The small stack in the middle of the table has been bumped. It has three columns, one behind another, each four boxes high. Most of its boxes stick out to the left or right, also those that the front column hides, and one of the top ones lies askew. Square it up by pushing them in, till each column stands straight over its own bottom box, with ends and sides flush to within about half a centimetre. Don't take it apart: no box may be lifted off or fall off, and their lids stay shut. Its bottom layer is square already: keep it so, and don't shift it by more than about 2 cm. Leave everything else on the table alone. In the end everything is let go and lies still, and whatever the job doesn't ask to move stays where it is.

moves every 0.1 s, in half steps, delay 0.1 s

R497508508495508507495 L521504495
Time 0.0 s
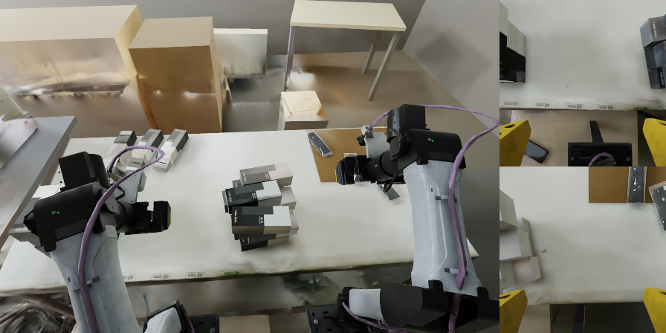C549 R571629351497588548600501504094 L435627321496589546600500507094

R492516517490516517495 L544508492502498500500
R484530530482530530489 L579514485
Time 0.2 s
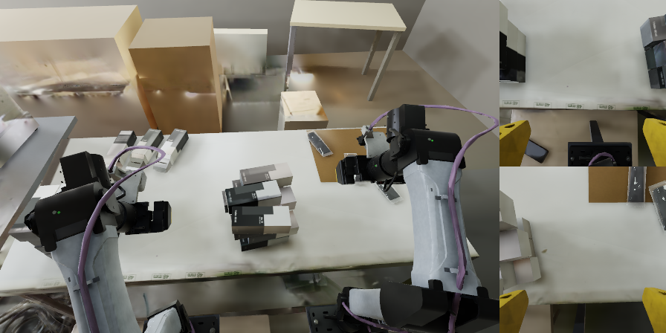C549 R571630352497589546600503501090 L438628321497589545600500505094

R476536539476542539491 L596514479506488501500
R470534540474550543486 L600516480506480501500
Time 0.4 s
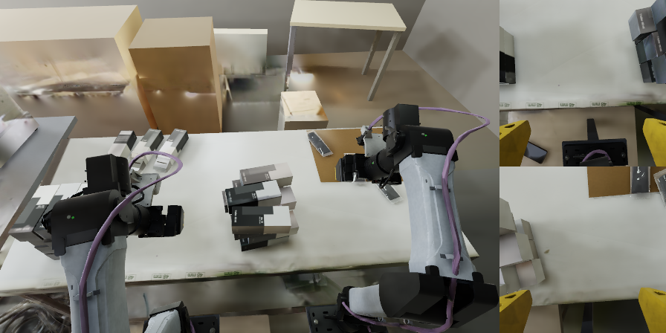C549 R571635355494591540599510492082 L449629319500589545600501498094

R466532540471556544491 L593518483508468499500
R462532537470558544486 L584522490508458499500
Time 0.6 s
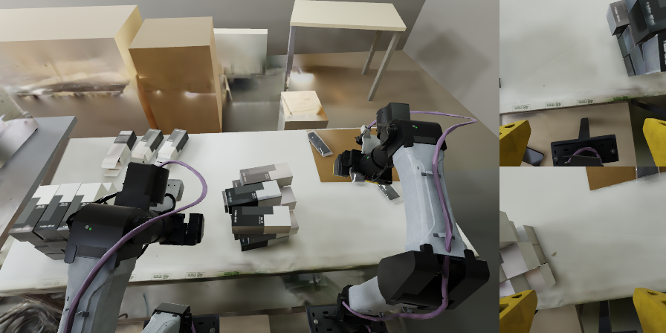C549 R569638359490593534596518478073 L460630317502589546600501493094

R463536533468560544491 L580526493508454501500
R461540531464562543491 L579530497508454501500
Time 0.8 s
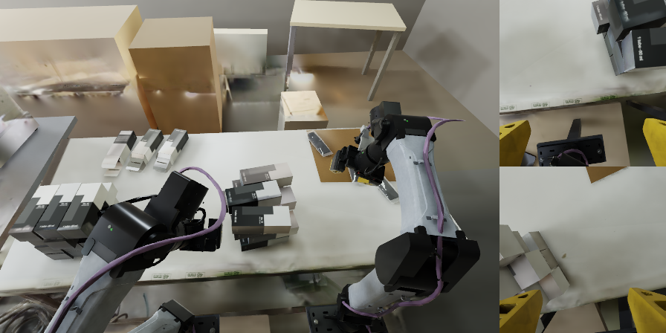C549 R567642363485595528589525463065 L469632315502588547600500496094

R460540529462564541495 L581532499510456503500
R460540529458564537500 L583532502510460501500
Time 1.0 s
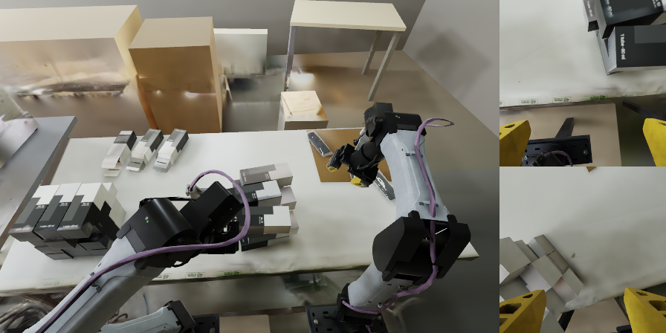C549 R565646365480596522580528447060 L478635314498589546600502501094

R458542526457564534500 L585532502512464502500
R458544524455564532500 L588530506512470500500
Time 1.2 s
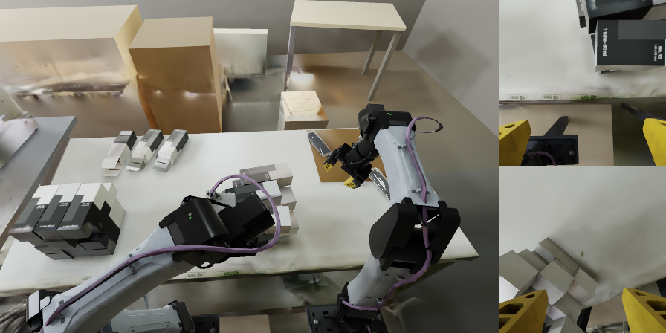C549 R563650368476596515569528433060 L486639314493589546600504507094

R459546520451566529500 L598528510515474496500
R461546519450566527500 L603526515515478494500
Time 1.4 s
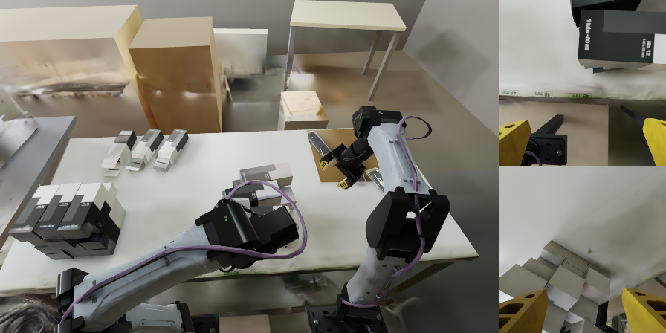C549 R560655371471595509556524420060 L494643313489588546599506511094

R459546518448566525500 L607526515515480494500
R464538511454556522500 L587522514515484496500
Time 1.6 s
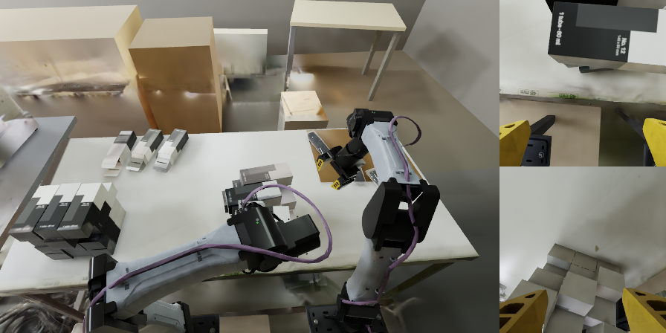C549 R558659374467594503541517410060 L503647314489588547599505515094

R469528504461546517500 L567516513513486496500
R476510497474530511500 L533502513510490497500
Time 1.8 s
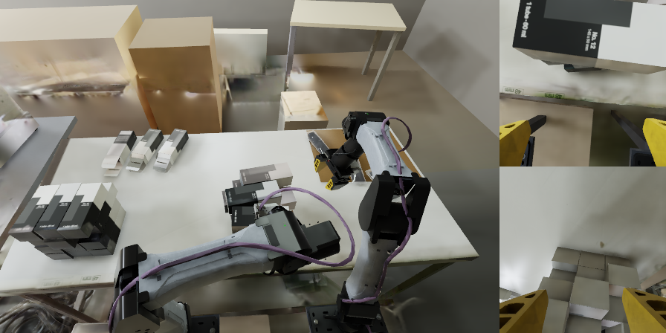C549 R557663375463593498529510405060 L510650314488587548598504518094

R483498494483518508500 L512490512510494497500
R487492492489510505500 L501486508508496499500
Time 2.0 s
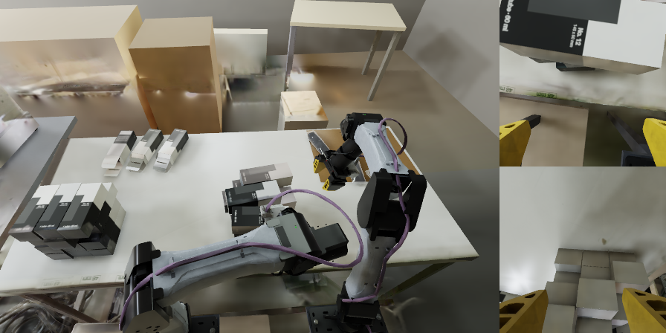C549 R556664375462593497524507403060 L512650315489587548598502519094

R489494490491504505500 L495488507508498503500
R491496491491502505500 L495488505508498503500
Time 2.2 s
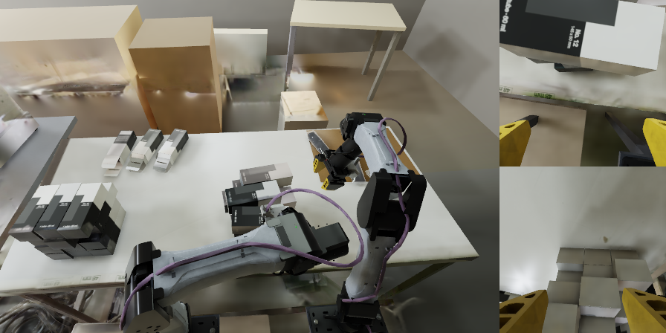C549 R556664376462592498522506403060 L512650315489587548598501520094

R491496491491500505500 L495488505508498503500
R491496491493500503500 L493490503506498503500
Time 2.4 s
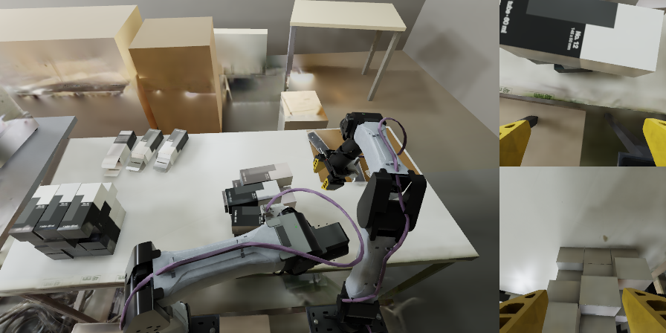C549 R555663375461592497521506402060 L513649315489586550598500520094

R493500493494500501500 L492496501
R497500493 L492500501
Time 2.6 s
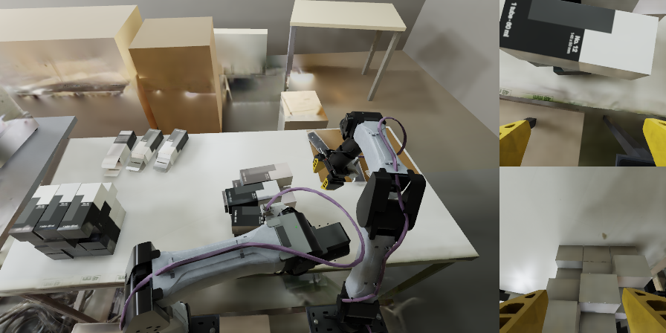C549 R555663375460592495521504402060 L512649316489585551598500521094

L494500499
hold
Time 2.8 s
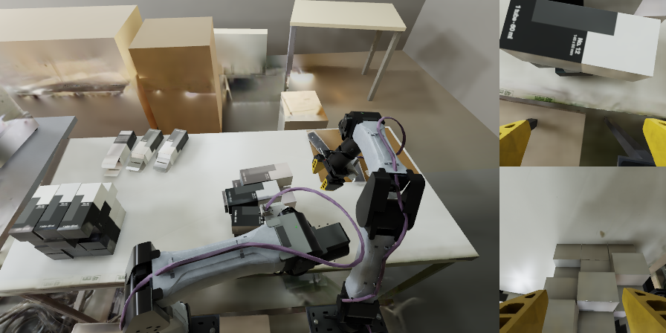C549 R554663374460592494521503402060 L512649316488585551598501521094

hold
hold
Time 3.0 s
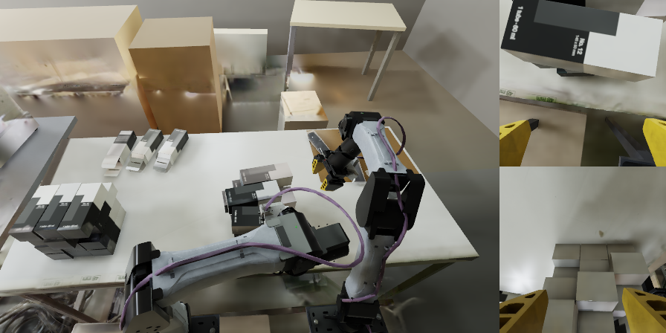C549 R554663374460591494521503402060 L511648316487585551598502521094

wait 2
L504526501492500499500
L504550503484500496500
L503574508477500495500
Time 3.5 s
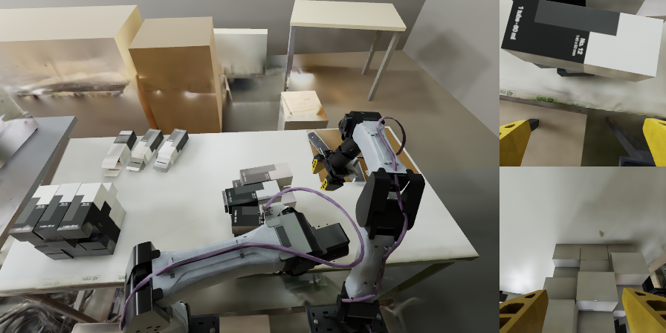C549 R554663374460591494521503402060 L512650316488585551598502521094

L502586512471502492500
L504572529469504488500
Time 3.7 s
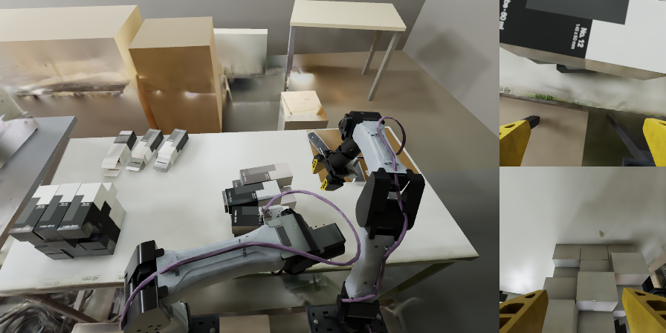C549 R554663374460591494521503402060 L510656317486588545597504523094

L507558539470506484500
L510536530478506485500
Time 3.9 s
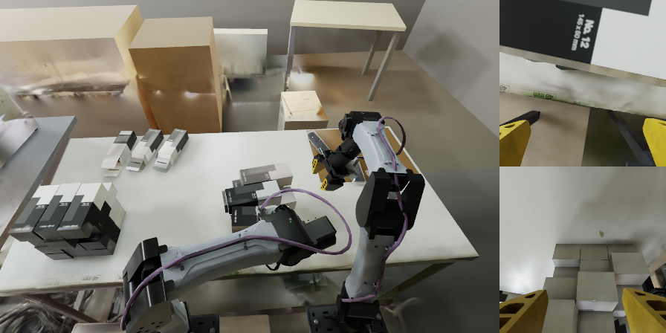C549 R554663374460591494521503402060 L509661320487591539597503524094

L510526528485508490500
L509520525489510494500
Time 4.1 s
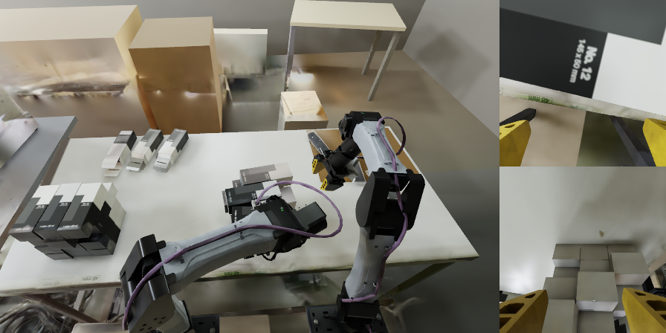C549 R554663374460591494521503402060 L509662323490592537597501524094

L504518531490508497500
L499514534492506497500
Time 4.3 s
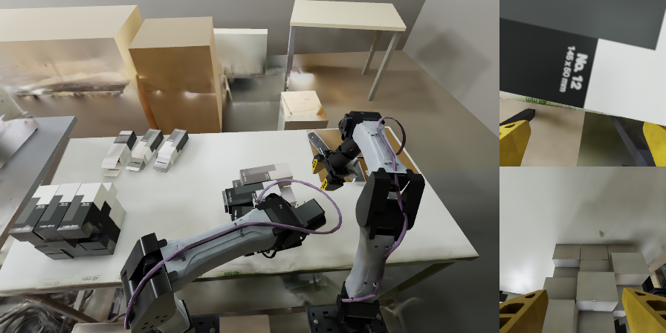C549 R554663374460591494521503402060 L509663325490593535597502523094

L502508531497506495500
L507504521497506493500
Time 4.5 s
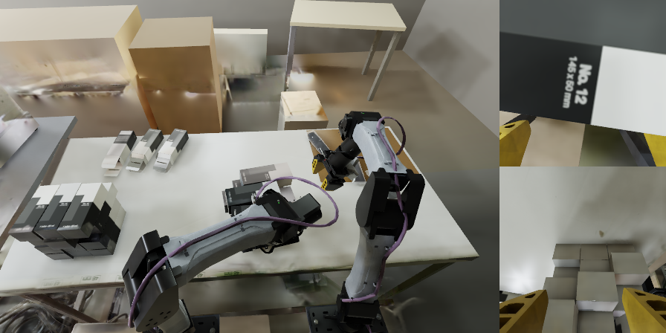C549 R554663374460591494521503402060 L508664327489593534597503522094

L509502520497504493500
L507502521497504493500
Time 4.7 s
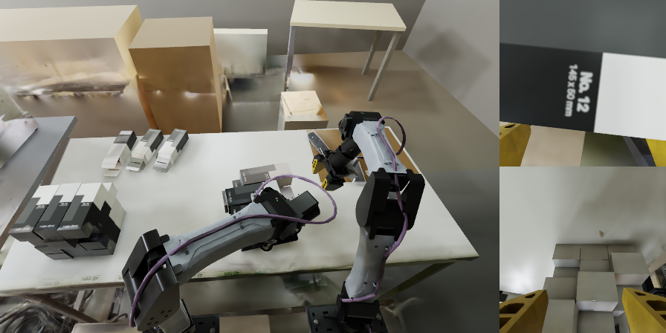C549 R554663374460591494521503402060 L508664328490593534598503522094

L507502523497502493500
L505502525499502494500
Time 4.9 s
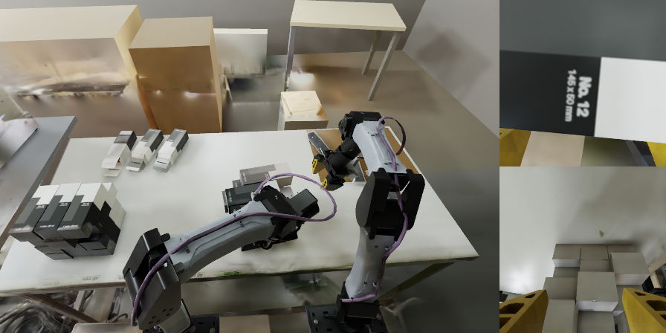C549 R554663374460591494521503402060 L508664329489594534598503521094

L507502525499502494500
L507502519499504494500
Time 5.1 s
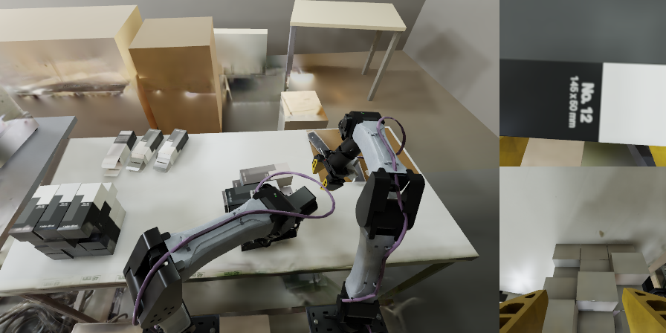C549 R554663374460591494521503402060 L507664331489594534598503521094

L508500513499502494500
L509502509499502494500
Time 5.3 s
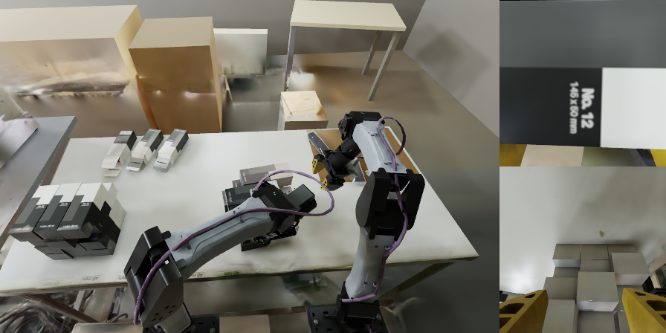C549 R554663374460591494521503402060 L507664331489593534598504521094

L509500507497502492500
L509500507497502492500
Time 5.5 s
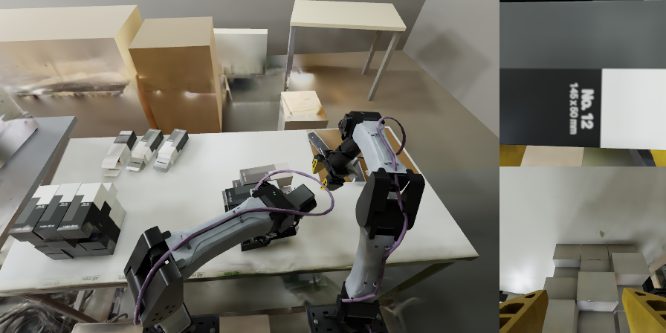C549 R554663374460591494521503402060 L507664331489594534598503521094

L509500507499502494500
L509500507499502494500
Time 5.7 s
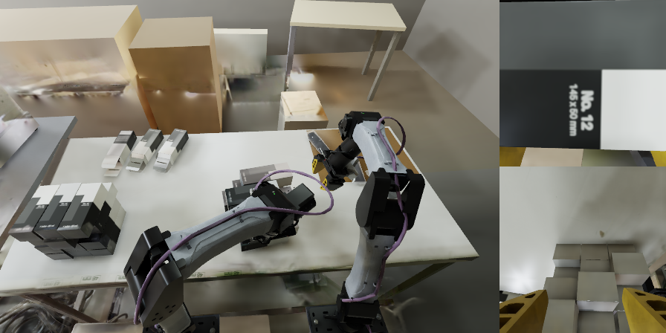C549 R554663374460592494521503402060 L507664332490594533598503521094

L507500505
L506500503
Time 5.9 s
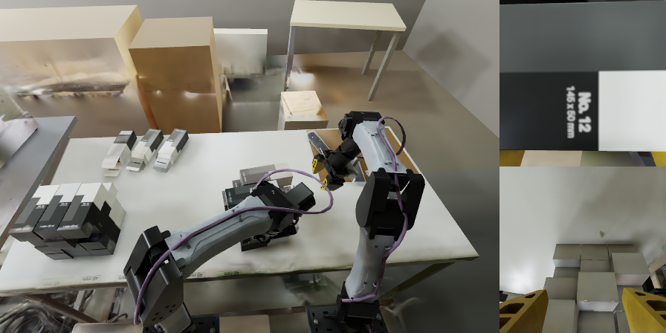C549 R554663374460592494521503402060 L508664332492594533598501520094

L504500503
hold
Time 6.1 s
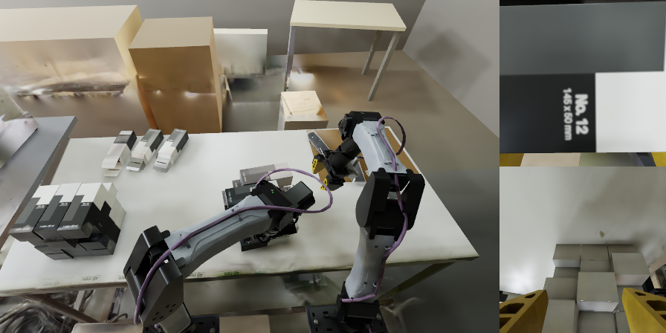C549 R554663374460592494521503402060 L508664332493594533598501520094

hold
hold
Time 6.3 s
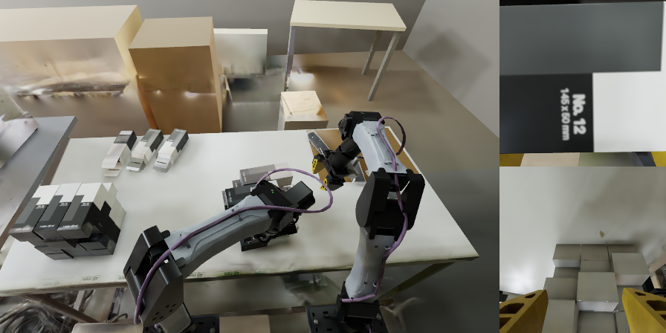C549 R554663374460592494521503402060 L509664333493594533598500520094

hold
R496502501 L497496475
R492506503 L495490451
R487512506 L467484421498492498488
R481516507 L434476394497484495488
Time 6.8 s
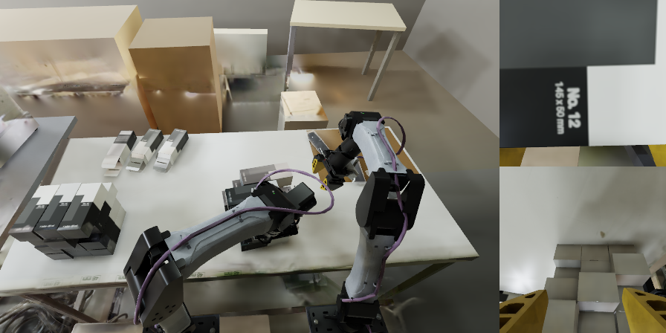C549 R554663375460592495521504402060 L510664329494594533598499519090

R477522505 L388474403490460486485
R477524503 L366478422483438477492
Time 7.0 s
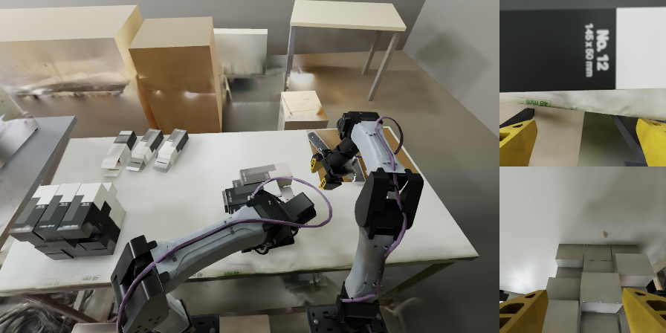C549 R553664376461592496522505403060 L504661321496594533597496523079

R478528501494502499500 L353492455476424472488
R478530501492502499500 L350502477470418469492
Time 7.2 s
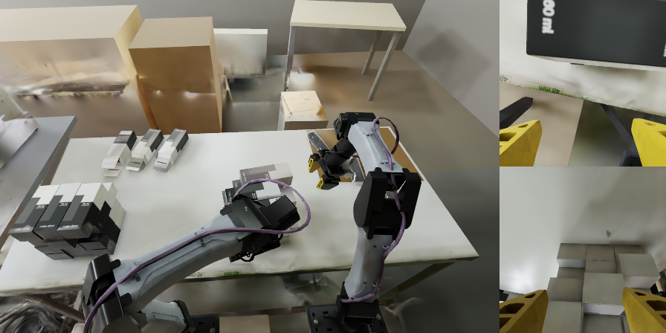C549 R551665377461592496522505403060 L492659319499596529590488541072

R478532499492502497500 L361512500468422469487
R478532497492502497500 L375516513466428467492
